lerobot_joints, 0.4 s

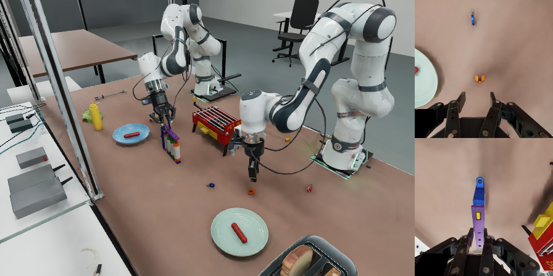R joints 19 34 18 -97 24 147 109, 591 -50 159, 4 50 -86, -100 9 0, 22. L joints -12 10 -4 -134 7 138 33, 469 405 100, -7 11 -99, -82 -57 0, 51. Camera 1126 908 806, -53 -65 -55, -78 63 0
{"right_j1.pos": 19.0, "right_j2.pos": 33.7, "right_j3.pos": 17.5, "right_j4.pos": -97.1, "right_j5.pos": 23.9, "right_j6.pos": 146.8, "right_j7.pos": 109.3, "right_grip.pos": 26, "left_j1.pos": -12.1, "left_j2.pos": 10.0, "left_j3.pos": -3.8, "left_j4.pos": -134.4, "left_j5.pos": 7.3, "left_j6.pos": 138.4, "left_j7.pos": 33.5, "left_grip.pos": 61}

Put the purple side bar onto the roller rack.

{"right_j1.pos": 19.0, "right_j2.pos": 34.1, "right_j3.pos": 17.5, "right_j4.pos": -96.9, "right_j5.pos": 23.9, "right_j6.pos": 147.0, "right_j7.pos": 109.1, "right_grip.pos": 0, "left_j1.pos": -12.1, "left_j2.pos": 10.0, "left_j3.pos": -3.8, "left_j4.pos": -134.4, "left_j5.pos": 7.3, "left_j6.pos": 138.4, "left_j7.pos": 33.5, "left_grip.pos": 61}
